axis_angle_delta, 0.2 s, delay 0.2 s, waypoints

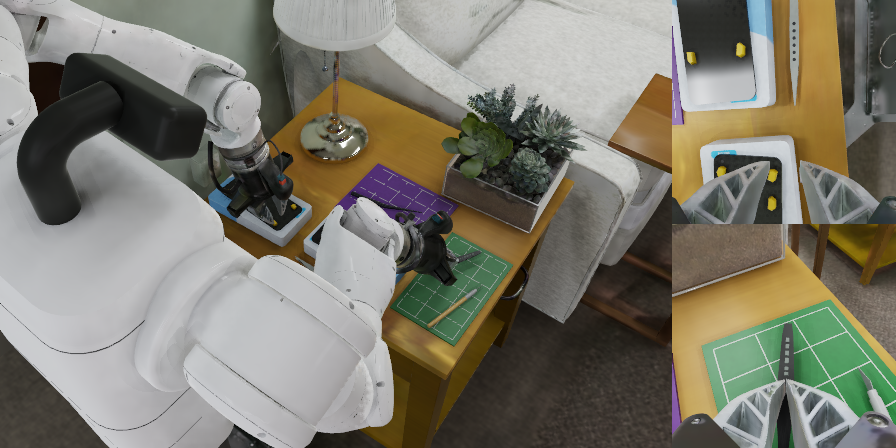R 561 -92 34, 67 -28 -69, -41 -91 -3, 9. L 406 198 109, 17 -15 -97, -98 4 -18, 20. Camera -199 -396 1089, 51 38 -77, 60 -80 0

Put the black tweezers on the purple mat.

right position: 2.6 4.0 2.2; rotation: 0.41 -0.06 0.91 6.0; gripper: 0.0
left position: 0.0 0.0 0.0; rotation: -0.70 0.40 0.59 0.1
